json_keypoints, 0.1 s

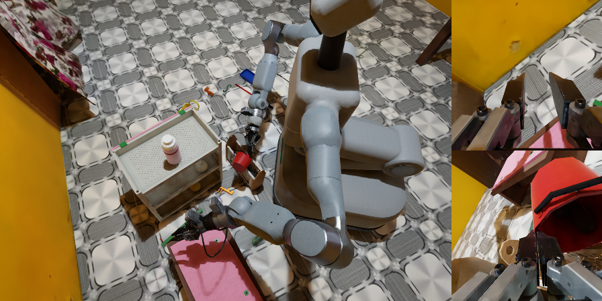R 198 77 237, -2 95 -31, 67 -22 -71, 3. L 443 545 353, 82 39 -41, 17 -86 -49, 23. Camera 208 707 1366, 9 -49 -87, -98 -18 0
{"right": {"points": [200.1, -36.8, 274.5, 190.1, 79.8, 245.4, 205.3, 74.7, 229.1]}, "left": {"points": [343.8, 497.6, 401.8, 446.3, 526.4, 342.4, 439.0, 563.4, 363.5]}}

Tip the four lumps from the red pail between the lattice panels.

{"right": {"points": [197.0, -49.3, 257.8, 188.5, 69.0, 237.2, 202.2, 65.8, 222.9]}, "left": {"points": [344.0, 497.4, 401.7, 446.6, 525.9, 342.1, 439.0, 563.9, 363.8]}}
